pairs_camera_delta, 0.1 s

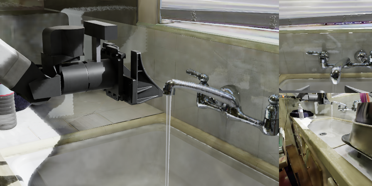R 17 -8 808, 85 -13 51, 53 25 -81, 72. Camera 412, 0 -96 -29

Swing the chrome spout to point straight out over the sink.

position x=-1 y=+3 z=+0 rotation rx=-0.1 ry=-0.1 rz=+0.2 grip=+1
